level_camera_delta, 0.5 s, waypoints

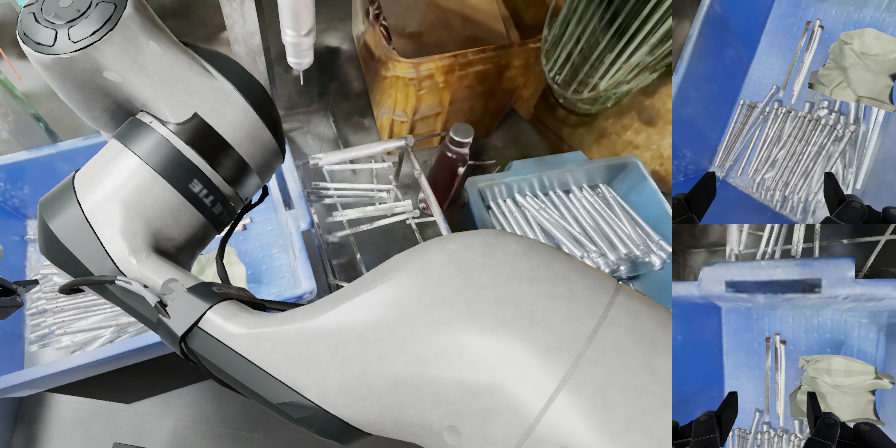R -173 515 306, -4 97 22, 29 22 -93, 60. L -399 500 200, 6 91 40, 59 29 -75, 89. Camera 745, 0 90 44, 100 0 0

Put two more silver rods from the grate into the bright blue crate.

done
